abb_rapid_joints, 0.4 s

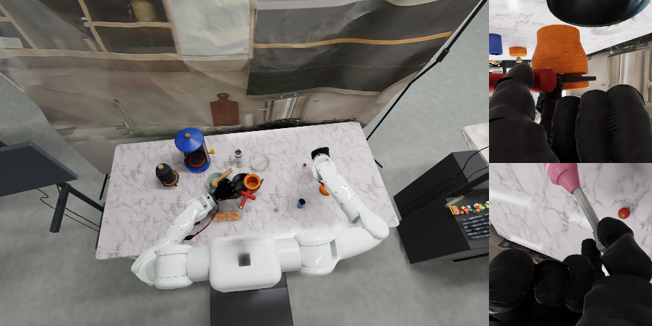R joints -66 -26 53 -93 -47 18 33, 518 -428 145, 5 14 -99, -89 46 2, 13, tips 9 -149 195, -4 -159 183, -12 -132 120, 20 -127 119, 24 -145 107. L joints 83 -52 -50 -96 68 -23 22, 379 -10 143, -13 -78 -61, 80 -44 40, 21, tips -10 141 207, -4 164 191, -15 134 118, 3 130 109, 11 131 104. Camera -125 -11 1367, 48 -2 -88, -9 -100 -3
T_ROB_R: MoveAbsJ [-65.9,-26.0,52.7,-92.7,-47.1,18.1,32.9], vmax, fine, tool0;
T_ROB_R: g_MoveTo 13.0;
T_ROB_R: Set_thumb [8.8,-148.9,194.6];
T_ROB_R: Set_index [-4.1,-158.5,183.4];
T_ROB_R: Set_middle [-11.7,-132.1,120.1];
T_ROB_R: Set_ring [20.0,-127.0,119.2];
T_ROB_R: Set_little [24.1,-144.7,107.2];
T_ROB_L: MoveAbsJ [83.4,-52.3,-50.3,-95.9,67.6,-23.4,21.6], vmax, fine, tool0;
T_ROB_L: g_MoveTo 20.6;
T_ROB_L: Set_thumb [-9.9,141.0,207.4];
T_ROB_L: Set_index [-4.4,164.3,191.2];
T_ROB_L: Set_middle [-14.8,134.2,117.7];
T_ROB_L: Set_ring [3.3,130.1,109.5];
T_ROB_L: Set_little [11.0,131.3,104.2];

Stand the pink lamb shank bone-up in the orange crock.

T_ROB_R: MoveAbsJ [-72.1,-19.5,58.6,-105.5,-32.9,12.7,27.7], vmax, fine, tool0;
T_ROB_R: g_MoveTo 0.0;
T_ROB_R: Set_thumb [8.6,-148.8,194.7];
T_ROB_R: Set_index [-4.2,-158.7,183.5];
T_ROB_L: g_MoveTo 0.0;
T_ROB_L: Set_thumb [-10.0,141.0,207.4];
T_ROB_L: Set_index [-4.7,164.8,191.5];
